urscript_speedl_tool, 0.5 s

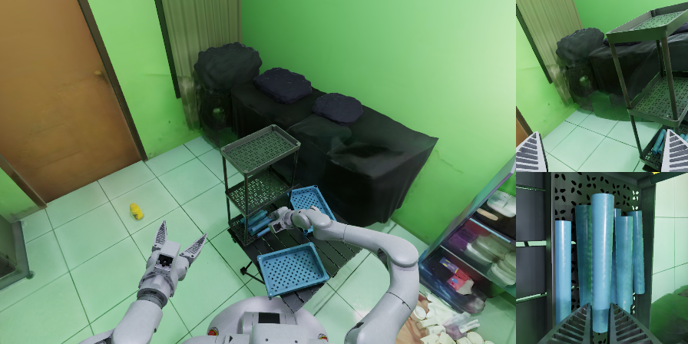R 93 1116 752, -37 78 50, -46 -63 63, 16. L -208 701 428, 6 34 94, 95 27 -16, 119. Camera 1187, 2 72 70, 100 -2 0

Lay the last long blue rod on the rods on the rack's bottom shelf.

speedl(in_tool([-0.012, 0.000, 0.024, 0.00, 0.00, 0.00]), a=5) # right
rq_move(254) # right
speedl(in_tool([0.000, 0.000, 0.000, 0.00, 0.00, 0.00]), a=5) # left
rq_move(2) # left
